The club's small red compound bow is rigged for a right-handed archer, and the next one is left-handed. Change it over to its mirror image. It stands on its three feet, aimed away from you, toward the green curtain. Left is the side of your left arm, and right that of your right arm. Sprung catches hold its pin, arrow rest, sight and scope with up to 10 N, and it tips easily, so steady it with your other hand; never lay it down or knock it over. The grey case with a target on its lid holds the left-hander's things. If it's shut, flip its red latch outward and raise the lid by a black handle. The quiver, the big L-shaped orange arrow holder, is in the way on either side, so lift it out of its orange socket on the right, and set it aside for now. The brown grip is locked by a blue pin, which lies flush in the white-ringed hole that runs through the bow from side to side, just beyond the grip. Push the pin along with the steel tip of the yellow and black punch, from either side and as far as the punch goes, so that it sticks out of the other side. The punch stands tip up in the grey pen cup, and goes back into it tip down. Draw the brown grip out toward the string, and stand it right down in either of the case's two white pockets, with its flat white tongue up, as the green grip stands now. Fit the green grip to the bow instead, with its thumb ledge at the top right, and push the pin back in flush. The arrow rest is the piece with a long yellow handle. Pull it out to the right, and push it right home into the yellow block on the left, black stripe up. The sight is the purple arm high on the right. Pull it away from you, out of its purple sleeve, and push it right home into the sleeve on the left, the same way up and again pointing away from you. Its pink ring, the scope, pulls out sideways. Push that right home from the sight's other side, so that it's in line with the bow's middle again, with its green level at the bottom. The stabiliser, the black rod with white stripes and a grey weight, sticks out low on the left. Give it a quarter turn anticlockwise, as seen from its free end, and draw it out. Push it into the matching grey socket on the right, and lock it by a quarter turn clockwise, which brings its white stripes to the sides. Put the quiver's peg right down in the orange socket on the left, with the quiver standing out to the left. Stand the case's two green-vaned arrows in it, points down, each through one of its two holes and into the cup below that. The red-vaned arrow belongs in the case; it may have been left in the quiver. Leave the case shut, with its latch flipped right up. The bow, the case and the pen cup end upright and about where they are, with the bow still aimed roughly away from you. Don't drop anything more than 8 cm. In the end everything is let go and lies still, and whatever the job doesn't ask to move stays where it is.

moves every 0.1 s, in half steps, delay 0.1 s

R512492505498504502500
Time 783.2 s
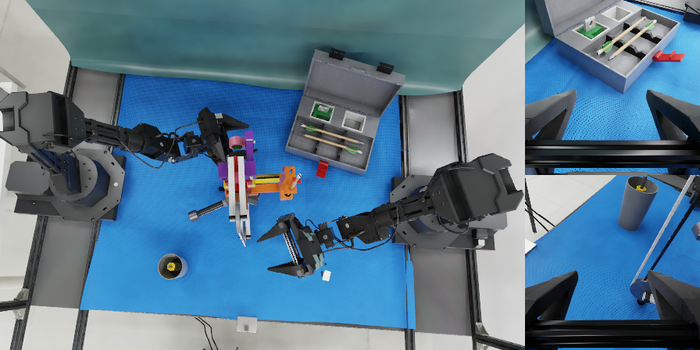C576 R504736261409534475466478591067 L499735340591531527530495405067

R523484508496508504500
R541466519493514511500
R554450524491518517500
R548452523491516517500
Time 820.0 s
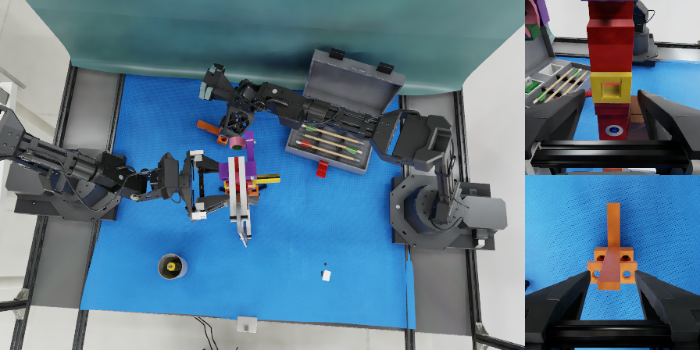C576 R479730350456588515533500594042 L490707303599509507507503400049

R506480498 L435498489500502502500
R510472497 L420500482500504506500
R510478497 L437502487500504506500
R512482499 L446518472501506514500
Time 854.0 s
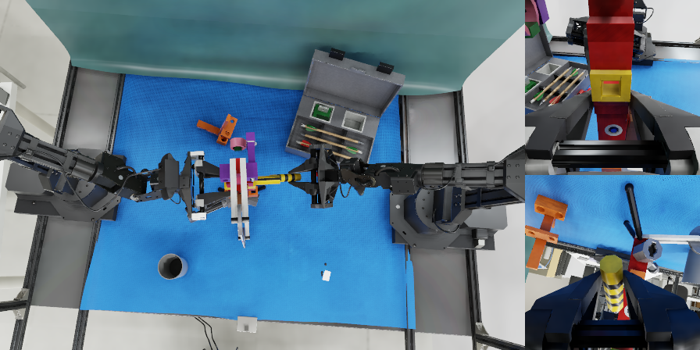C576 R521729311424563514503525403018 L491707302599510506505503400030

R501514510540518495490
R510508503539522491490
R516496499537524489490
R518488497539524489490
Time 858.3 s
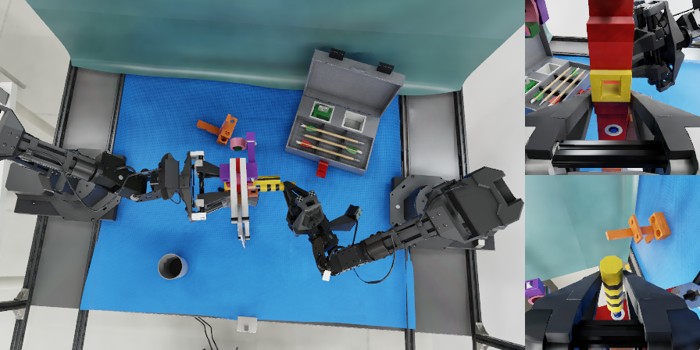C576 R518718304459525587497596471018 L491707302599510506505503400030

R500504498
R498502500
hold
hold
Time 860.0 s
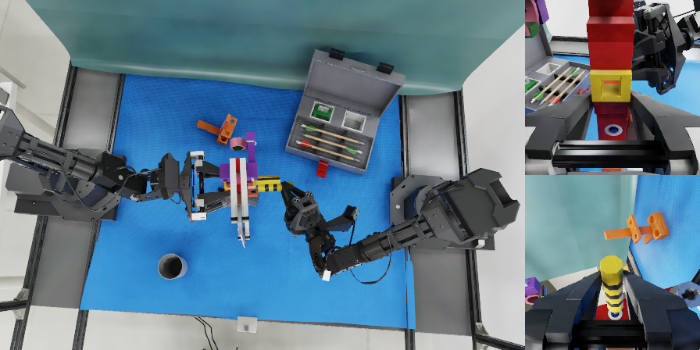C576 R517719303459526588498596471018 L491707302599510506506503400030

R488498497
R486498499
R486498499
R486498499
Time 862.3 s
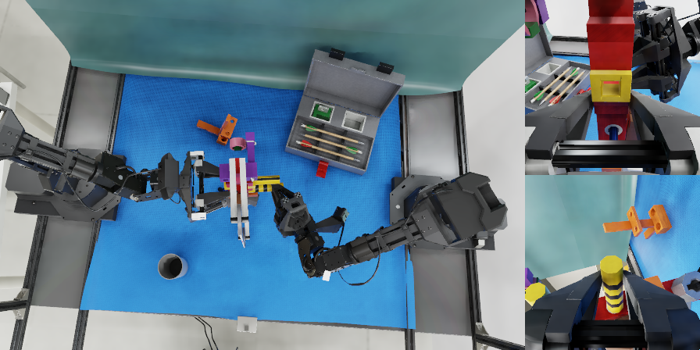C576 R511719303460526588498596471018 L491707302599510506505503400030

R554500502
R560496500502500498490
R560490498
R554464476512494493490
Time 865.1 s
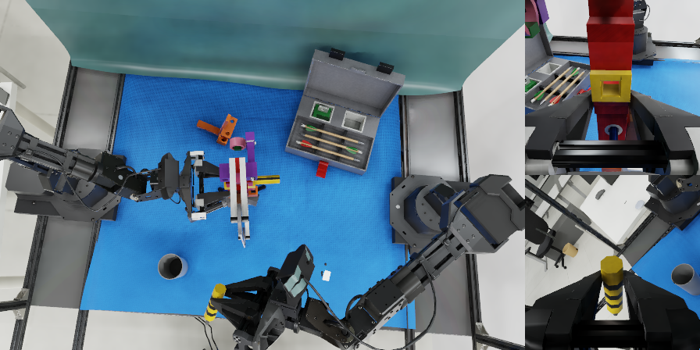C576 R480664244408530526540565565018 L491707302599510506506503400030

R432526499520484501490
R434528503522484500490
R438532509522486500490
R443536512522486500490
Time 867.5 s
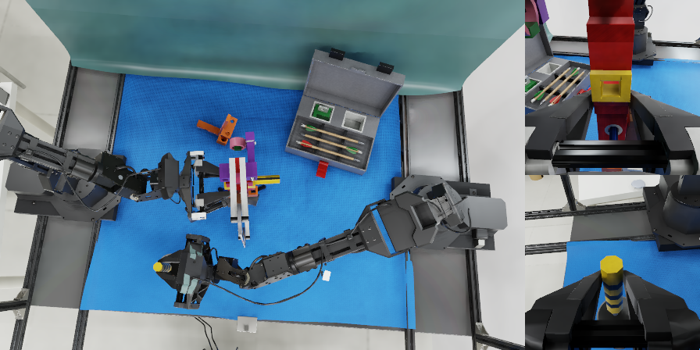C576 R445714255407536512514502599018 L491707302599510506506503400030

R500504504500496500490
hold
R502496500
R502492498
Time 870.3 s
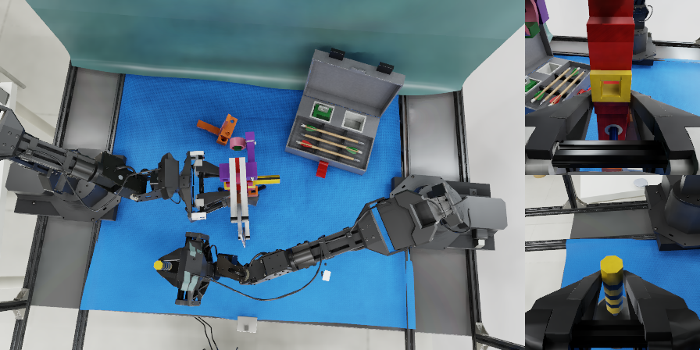C576 R445715256407535510512502599018 L491707302599510506506503400030

R496562496
R500586496
R502596496506498496490
R502580496506498496490
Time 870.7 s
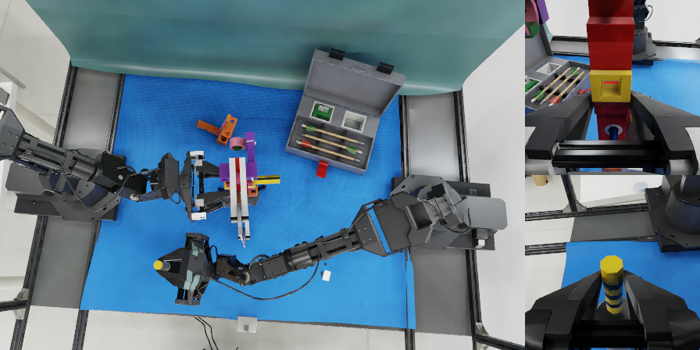C576 R444718256406532511512504599018 L491707302599510506506503400030

R502574496506498494490
R502570498506498494490
R504570496504498494490
R504564498506500494490
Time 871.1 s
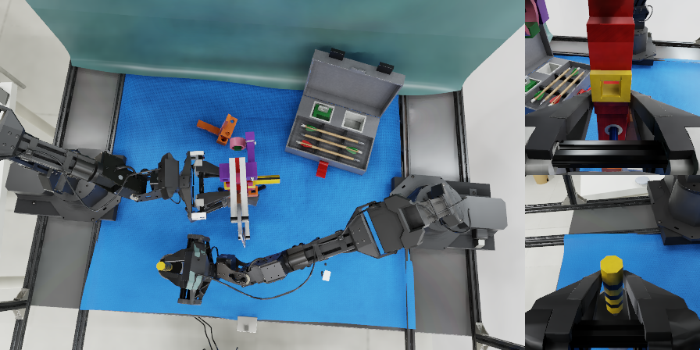C576 R444725255406532510512503599018 L491707302599510506506503400030

R504560500506500494490
R504556498504500494490
R504554500504500494490
R504556500504500494490
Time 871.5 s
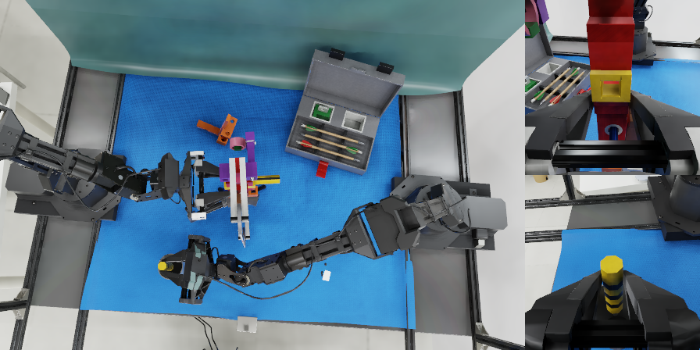C576 R444728255406532510511502599018 L491707302599510506506503400030

R504556500502500494490
R506552498504500494490
R506544500504500494490
R506540500504500494490
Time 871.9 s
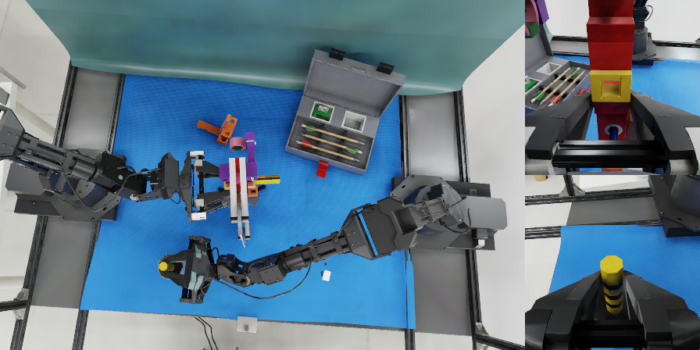C576 R444730255406532510511502599018 L491707302599510506506503400030

R504540500
R504540498
R504540498
R504528500
R504516500
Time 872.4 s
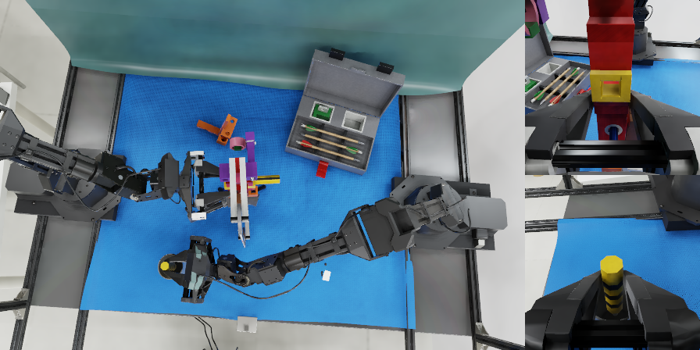C576 R444734256407534510512501599018 L491707302599510506506503400030

R502508498
hold
hold
hold
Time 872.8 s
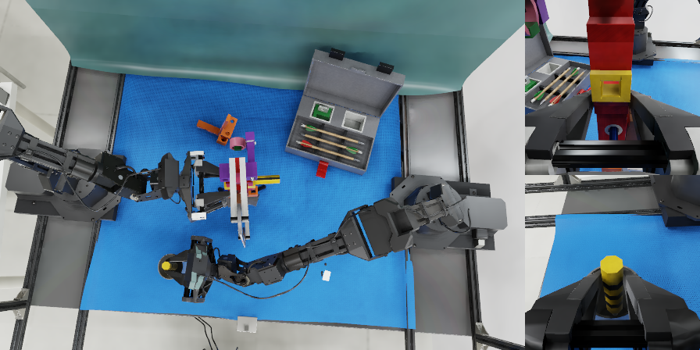C576 R444736256407535511512501599018 L491707302599510506506503400030

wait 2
R500500498500500502514 L500502500500500500521
R500498498500500502513 L500500500500500500521
R500500498500500500511 L498502500500500500517
L496514500
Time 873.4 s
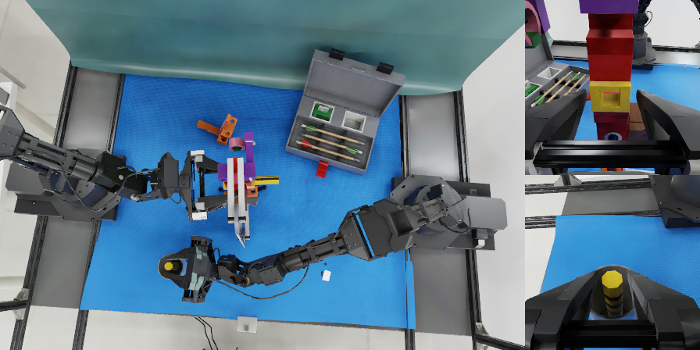C576 R444735256407534511512501599029 L491705302600508506506502400048

L496514500
L496512500
L496512502
R502482500 L496512502
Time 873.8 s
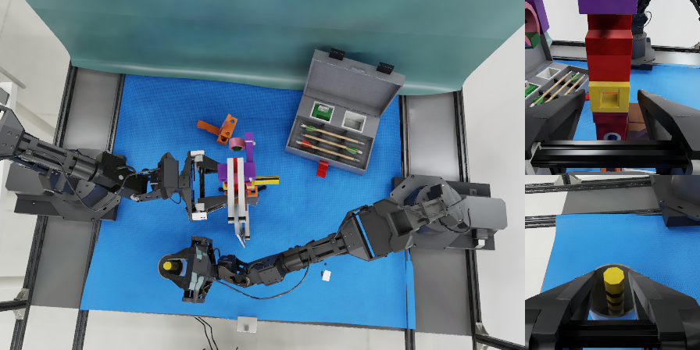C576 R444736255407535511512501599030 L491705302600508506505502400049

R502464500 L496510502
R504434498500498502500 L482506499
R502400496 L470502498
R502410496498498506500 L474496498
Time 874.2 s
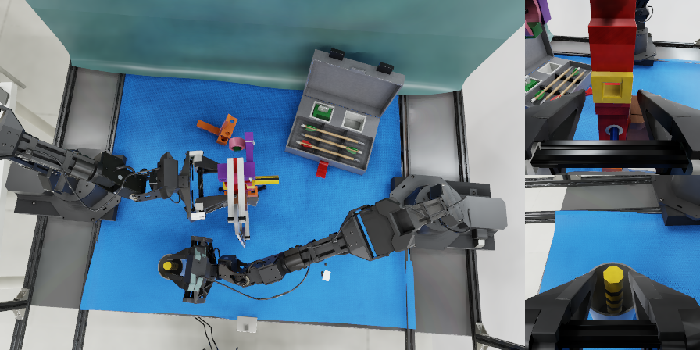C576 R445734255408537511511498599030 L489707303599510506506502400049

R497408492501494512500 L465490493
R495398486505490516500 L455490493
R497392484507490516500 L453490491
R499384484507490518500 L465494491494500496500
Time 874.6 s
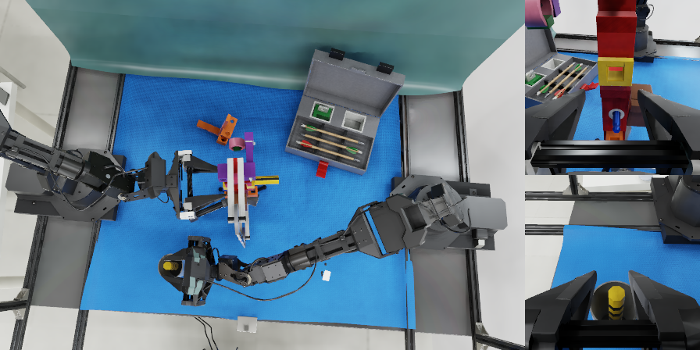C576 R445724254406534508507495600030 L483707303599510507506502400049

R499380482507488520500 L475498492488498495500
R501372482510486521500 L479500493483496493500
R501396488507490518500 L485498493488498495500
R505396488507492518522 L491498493488498495500
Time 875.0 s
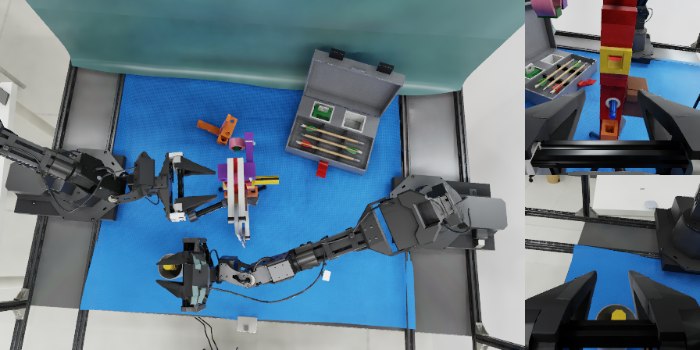C576 R445710251404527504501489599030 L479707302599508508508495400049

R507392487509492519522 L496498494483496493500
R509374483510490521513 L495502492481496493500
R507394487507492518500 L497506492488498495500
R511396491505492518500 L497508492488498497500
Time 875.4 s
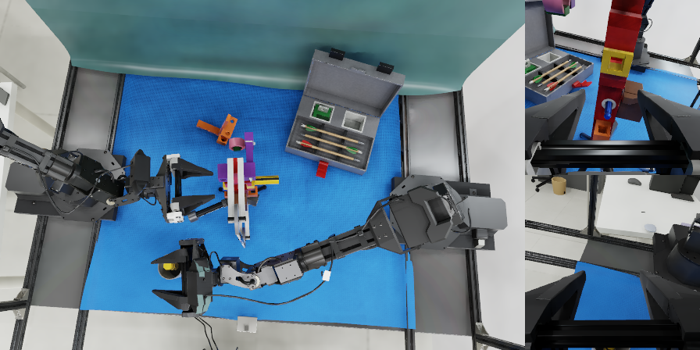C576 R446699249402520500496481598052 L478706302599505510510484402049

R517394489507492520500 L500508494484496497500
R521380488510490521500 L497510492482496495500
R517404491507492516500 L498510494488498497500
R521406490507492516500 L497510492488498497517
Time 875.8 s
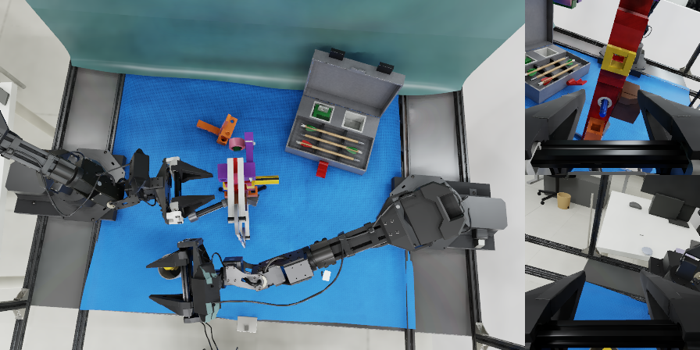C576 R449686247401512496493475596052 L477707301599503512512474404049

R525400492507494518500 L497510492486498497517
R531386490509492519500 L497510490484498497509
R525410492507494516500 L497510492488498499500
R529414492505494516500 L497510492488498499500
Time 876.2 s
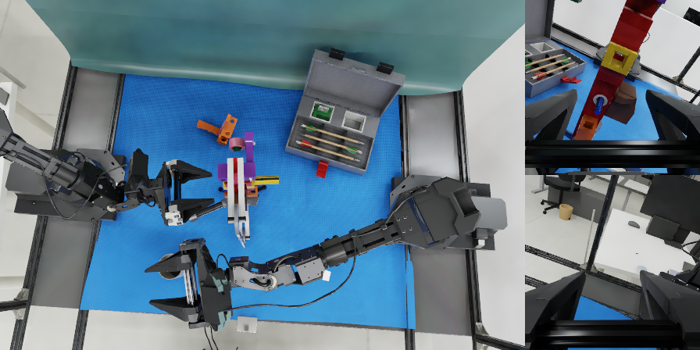C576 R452674245400505492491468594052 L477707301599501513513464408066

R535410491505496516500 L498510494486498497500
R543400491507494518500 L497510492484498495500
R535422491505496514500 L497508492490498497500
R542434495501496510500 L497510492490498497500
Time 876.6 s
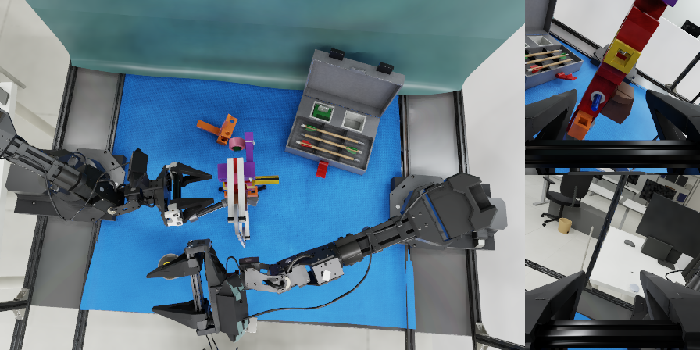C576 R457661243401497489491462592052 L476708301599500515514454412066

R552436494501496510500 L497510492486498497500
R564426491501496510500 L497510492484496497500
R550442492499496508500 L498506494488498499500
R558460498492498503500 L497506490488498497500
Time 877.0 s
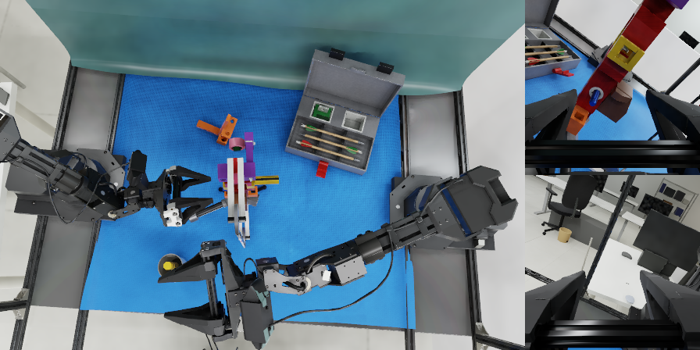C576 R465652241401493487491459591052 L476709300598500518515445418066

R569476507488498499500 L499506492486498495500
R583474508484496497500 L499506490483498493500
R561482506488498499500 L499504492488498497500
R559494514490496497500 L501504490488498497500
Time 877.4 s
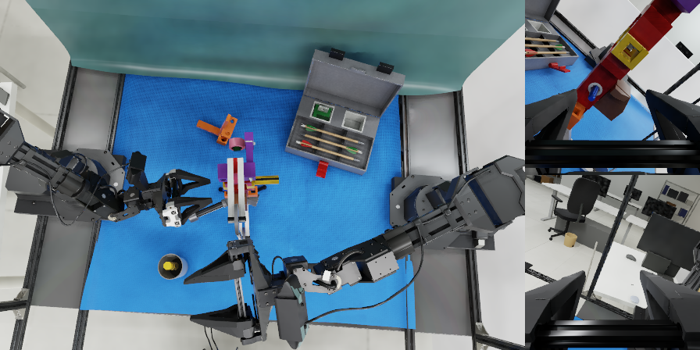C576 R476647241401492485489464593052 L475710300598499520515437424066

R566510523489496493500 L501504488486498495500
R576512531489496491500 L503502488483498493500
R556508526491498493500 L503502490488500495500
R554516528495496492500 L503502490488498495500
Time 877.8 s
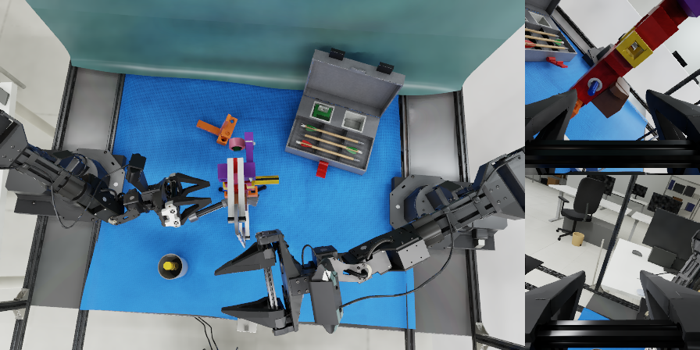C576 R488648245402494483486469594052 L475711299598499522514429431066

R559522534497494492500 L503502488486498495500
R565524545499494492500 L505502486483498493500
R545520543500498494500 L505504488488500495500
R540526547501498492500 L505504488488498495500
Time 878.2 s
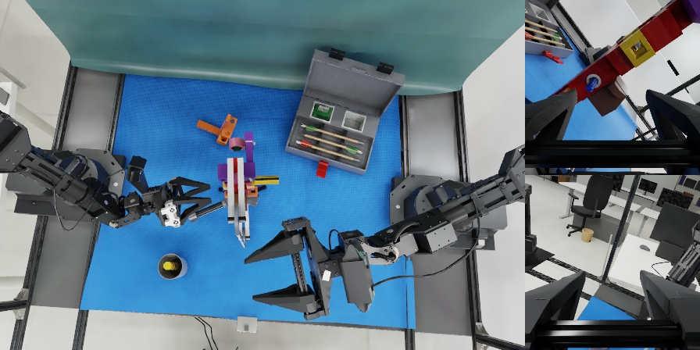C576 R499649250402497479481470593052 L475712299597498524513422438066

R540538551505498490500 L505504488486498495500
R547542561505498490500 L507504485483498493500
R532534548503500492500 L507502487488498495500
R524544548503502488500 L507504487488498495500
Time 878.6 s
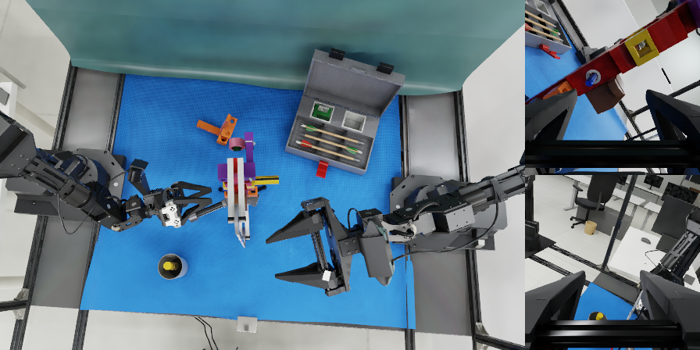C576 R507653257403501477478468592052 L475713298597498526512416447066

R522556553503502486500 L507508485485498493500
R525564564503502484500 L509506483483498493500
R514550549501502488500 L507504485490498495500
R504556550495504486500 L509506487488498495500
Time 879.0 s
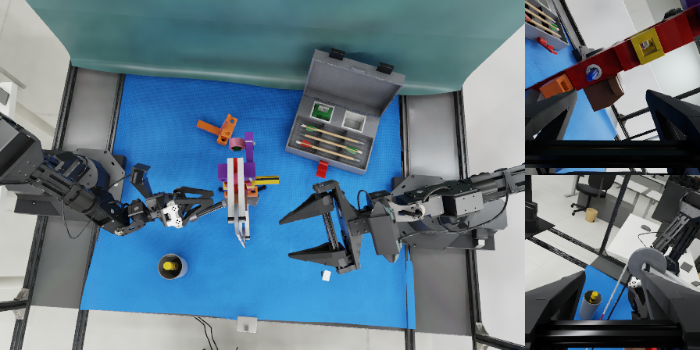C576 R513659266403507477476466591052 L476715296596497528510411456066

R498564556489508485500 L511508485485498493500
R495572569485512481500 L511508485483498493500
R494558553487510485500 L509506487490498495500
R488554551487510485500 L509506485488498495500
